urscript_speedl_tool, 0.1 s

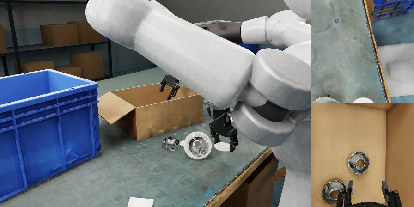R 47 354 1142, -47 88 6, -51 -33 80, 55. L 215 399 758, 19 97 14, 59 0 -81, 53. Camera 479, 0 33 94, 100 0 0

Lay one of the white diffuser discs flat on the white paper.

speedl(in_tool([0.000, 0.000, 0.000, 0.00, 0.00, 0.00]), a=5) # right
rq_move(48) # right
speedl(in_tool([-0.253, 0.044, -0.059, 0.00, 0.00, 0.00]), a=5) # left
rq_move(82) # left
